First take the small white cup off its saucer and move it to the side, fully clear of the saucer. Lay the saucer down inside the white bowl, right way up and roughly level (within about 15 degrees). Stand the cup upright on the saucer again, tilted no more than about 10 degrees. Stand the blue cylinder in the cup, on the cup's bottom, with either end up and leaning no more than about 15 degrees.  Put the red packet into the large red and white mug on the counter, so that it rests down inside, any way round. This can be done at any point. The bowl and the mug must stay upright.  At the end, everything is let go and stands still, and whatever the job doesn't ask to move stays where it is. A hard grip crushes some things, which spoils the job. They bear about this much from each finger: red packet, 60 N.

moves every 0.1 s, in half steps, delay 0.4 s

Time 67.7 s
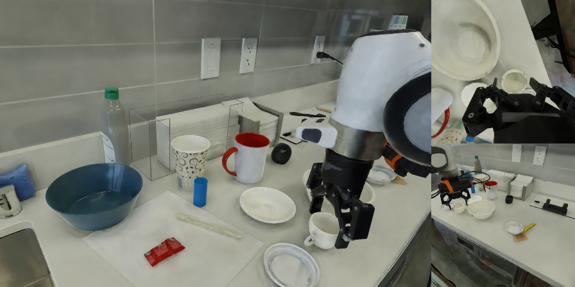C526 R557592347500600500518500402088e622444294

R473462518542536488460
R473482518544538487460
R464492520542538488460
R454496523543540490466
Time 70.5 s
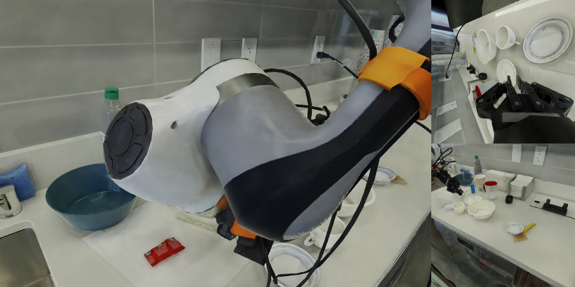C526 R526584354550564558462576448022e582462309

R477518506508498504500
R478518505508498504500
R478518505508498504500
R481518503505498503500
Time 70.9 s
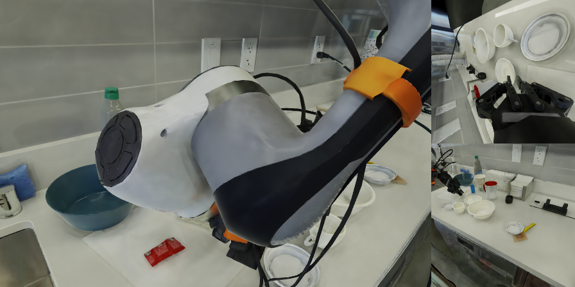C526 R524586354551564558461577449022e580464310

R487514500
R493506501
hold
R500496503
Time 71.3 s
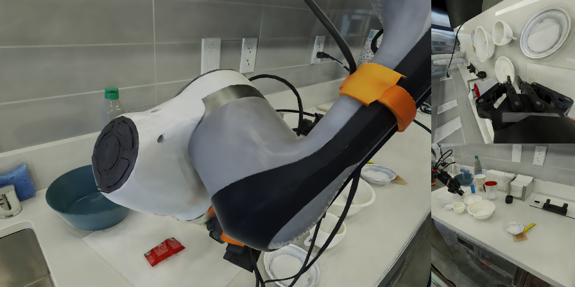C526 R523587354550563559461578450022e579465310

R501496502
R503496500
R503498497
R503498497
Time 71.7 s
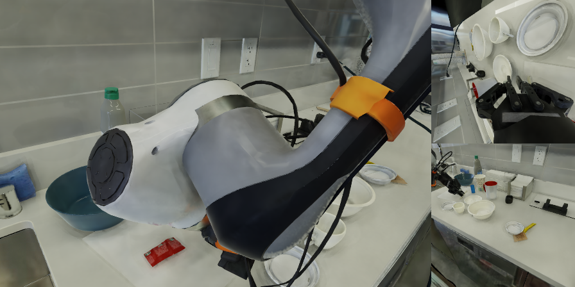C526 R521589355549563560461578451022e577466310

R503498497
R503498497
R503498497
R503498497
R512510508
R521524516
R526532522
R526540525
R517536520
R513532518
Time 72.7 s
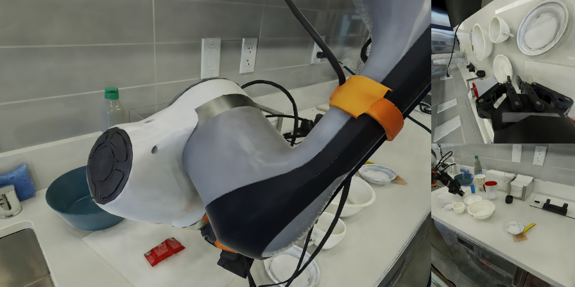C526 R521589355550563560461578451022e578466310

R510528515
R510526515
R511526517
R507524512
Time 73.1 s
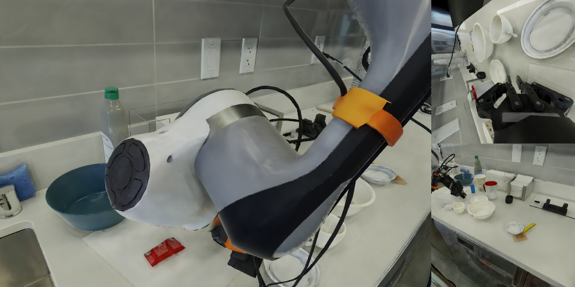C526 R525591358550561561462579452022e578466311

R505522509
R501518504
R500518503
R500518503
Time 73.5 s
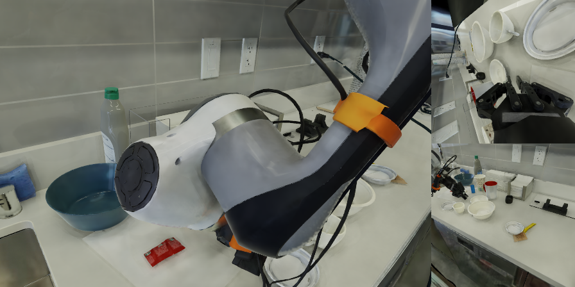C526 R527593360550561561462579452022e578467312

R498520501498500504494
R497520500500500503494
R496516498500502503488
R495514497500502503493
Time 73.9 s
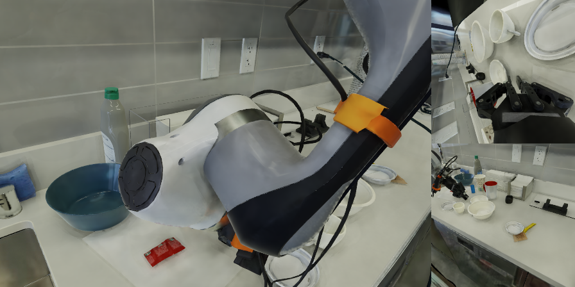C526 R527593360550562561462579451022e578467312

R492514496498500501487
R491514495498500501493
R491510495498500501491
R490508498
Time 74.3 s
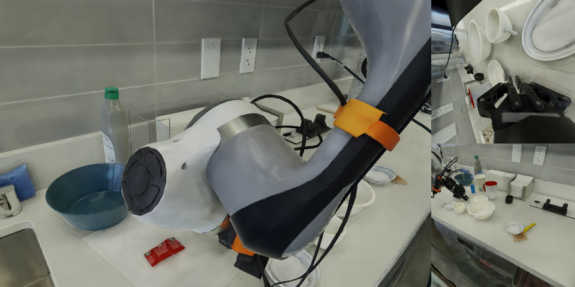C526 R527596360550562560461578451012e577467313

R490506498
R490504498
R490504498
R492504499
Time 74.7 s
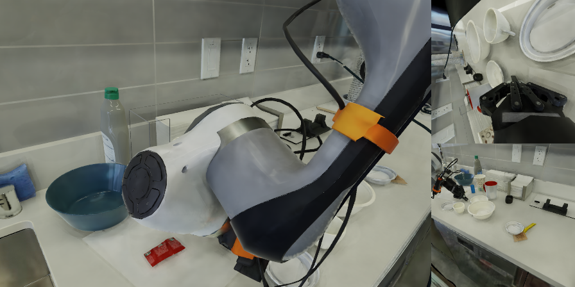C526 R527597360550563560461578451001e577468313

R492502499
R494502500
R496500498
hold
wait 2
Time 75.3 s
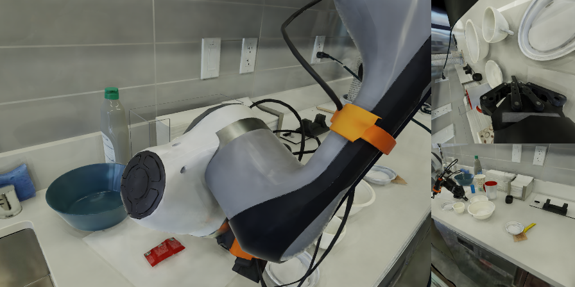C526 R527597360549563560460578451000e577468313

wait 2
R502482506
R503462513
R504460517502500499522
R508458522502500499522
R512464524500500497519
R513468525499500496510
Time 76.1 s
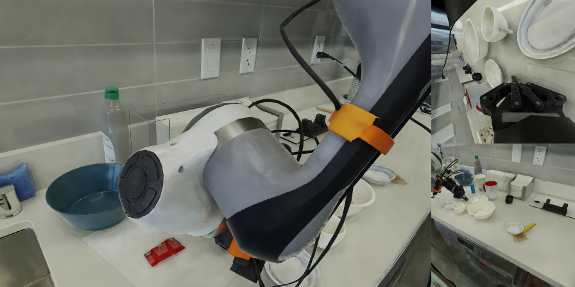C526 R526597360549563560460577451000e577468313

R515470527
R513470528
R512474524
R513476518
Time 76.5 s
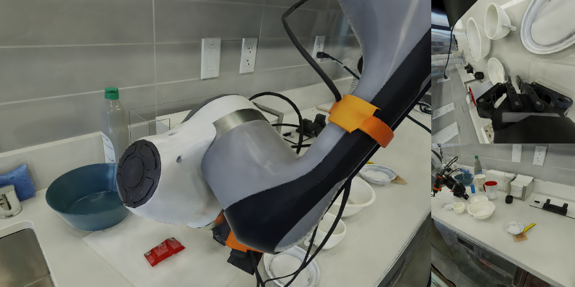C526 R525594362549563560459578452021e578467313

R512478514
R512478511
R512478511
R512478511
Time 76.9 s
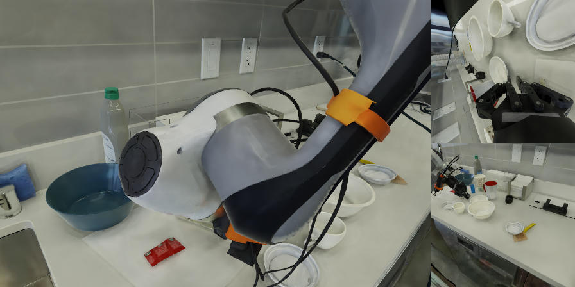C526 R525593364549563560458578453022e578467314

R511480509
R509486505
R510494499
R509500495
R508504494
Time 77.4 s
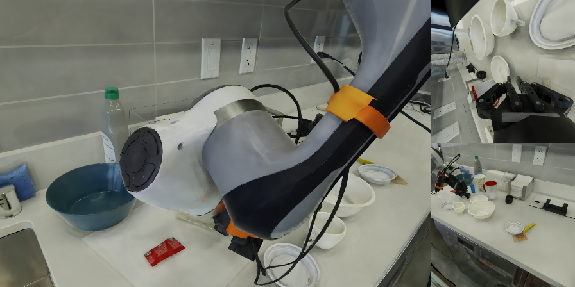C526 R526592365549563560460578452022e579467313

R503504495
R500504494
R499502496
R497502497
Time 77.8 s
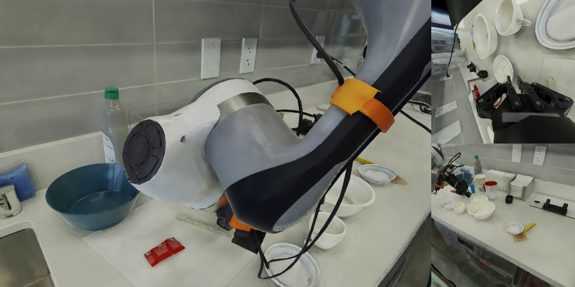C526 R527590366550562561461578452022e580466313

R497502497
R497502497
R497502497
R497502497
R497502497
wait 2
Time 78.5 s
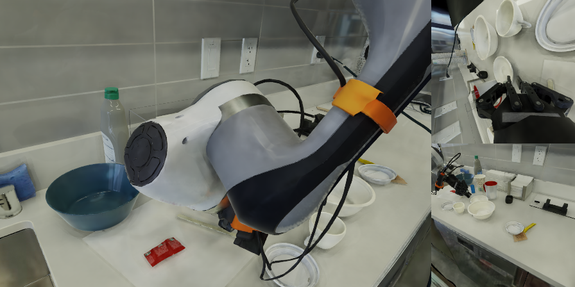C526 R527590366550562560461578452022e580465313

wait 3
R504510507
R507516512
R510522515
R511524517
R511524517
R511522519
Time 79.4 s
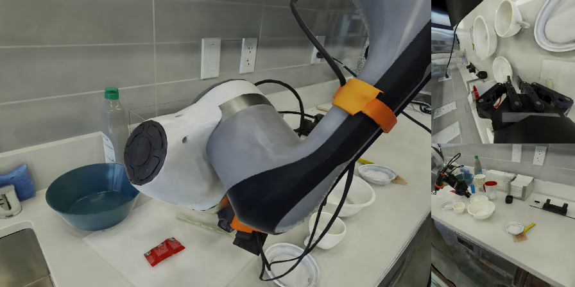C526 R527590365550563560461578451022e580465313

R510520518
R510520521
R509520524
R508518522
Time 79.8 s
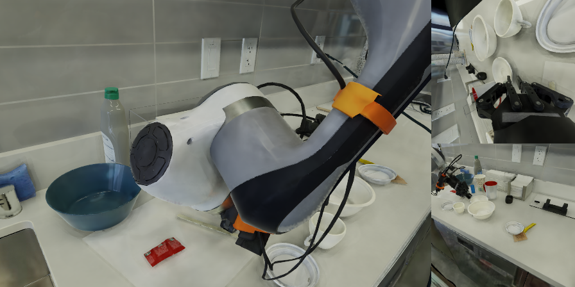C526 R529592366550563559460578451022e580466313

R504516520
R501514517
R499512517
R499512517503496500500
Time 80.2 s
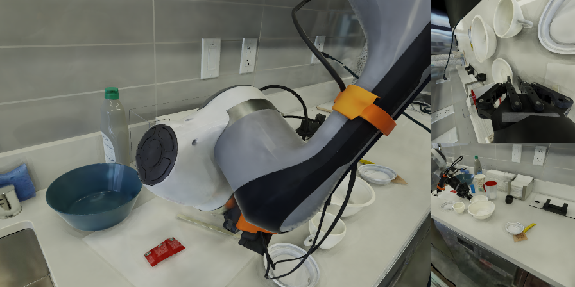C526 R530593367551563559460577451022e580466314

R499512517503496500500
R500512513
R499508508
R498504504
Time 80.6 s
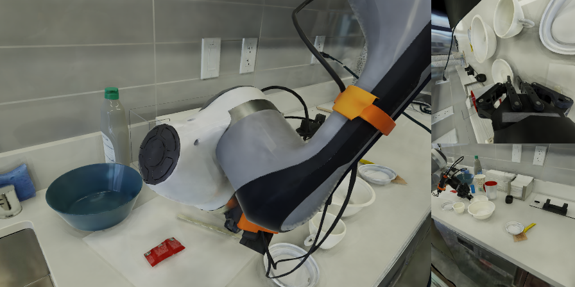C526 R531594368551563558460577451022e580466314

hold
hold
hold
R498502501
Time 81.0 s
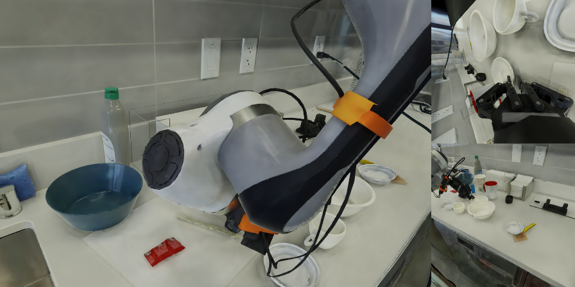C526 R531595370550563560460578451021e580466315

R500502503
R498506501500500500494
R497508500500500500494
R496510498500500500489
R495508497500500500494
R493510495500500500489
R493508495500500500494
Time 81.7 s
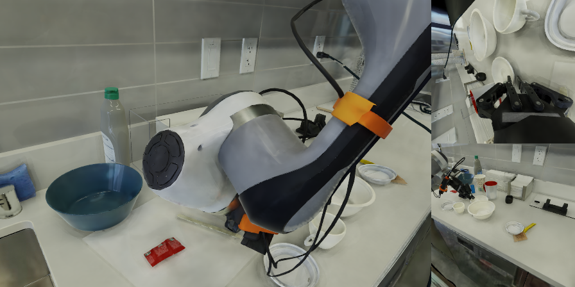C526 R531595370550563560460578451018e580467315

R493508495500500500492
R492508494500500500495
R492508494
R492508494
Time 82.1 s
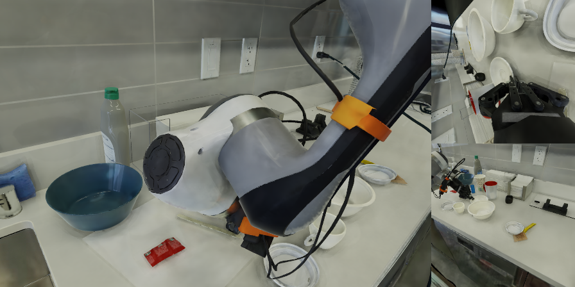C526 R531596370549563560461578451006e579467316

R492510494
R492510494
R492510494
R492510494
R494510492
R494510492
R494510492
R494510492
R494510492
R494510492
R494510492
R494510492
R494510492
R494510492
R494510492
R494510492
R494510492
R494510492
R494486492
R494464492498502501496
R499422493498504501496
R508384494498506501496
R537358495496512501496
R564348496494516500496
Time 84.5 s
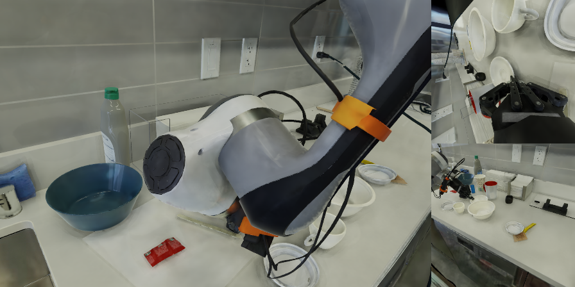C526 R530596370549562561461578451004e580467315

R593376495492524499496
R611410493492528499496
R614442490490528501496
R613466489490530501496
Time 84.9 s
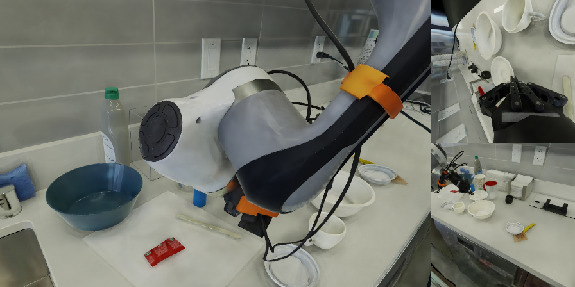C526 R530585371549564559457577453003e584462312

R603478486488530502496
R588484486490528503496
R567484486490522503496
R554488486493514504496
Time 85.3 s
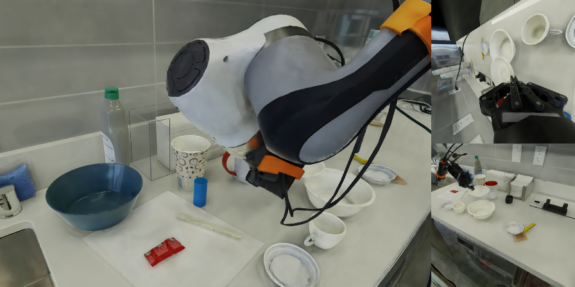C526 R542573373555566551449575459003e594455308

R544492484494510502496
R538494483494506502496
R533494483495506504496
R530494486495506504496
